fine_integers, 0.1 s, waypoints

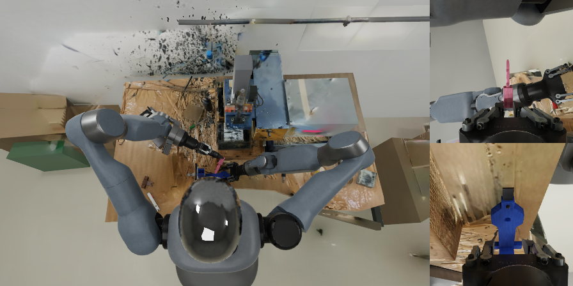R 280 -31 48, 1 71 -70, -100 1 0, 46. L 302 -33 278, -35 -87 -34, 21 28 -94, 16. Camera -16 -15 1283, 36 1 -93, -1 -100 -1
27979,-3110,4755,-17469,17587,7278,4645,30184,-3265,27779,-5782,-23784,16938,1568

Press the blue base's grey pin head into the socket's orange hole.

27825,-2888,4628,-17461,17488,7396,4744,30170,-3247,27847,-5770,-23790,16910,0
